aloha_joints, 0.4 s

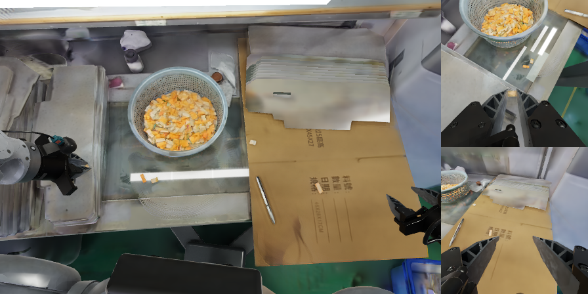R joints 45 65 -31 -123 9 39 69, 254 -407 170, 66 26 -71, 38 -93 1, 59. L joints 101 50 -50 -132 -81 -2 -14, 243 316 146, 24 -25 -94, -74 -67 -1, 15. Camera 95 -22 824, 33 4 -94, 11 -99 0
[1.770, 0.877, -0.869, -2.307, -1.422, -0.031, -0.242, 0.18, 0.781, 1.135, -0.544, -2.144, 0.161, 0.679, 1.201, 0.72]

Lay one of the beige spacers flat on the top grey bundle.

[1.789, 0.825, -0.832, -2.271, -1.374, -0.035, -0.239, 0.36, 0.781, 1.135, -0.544, -2.144, 0.161, 0.679, 1.201, 0.73]
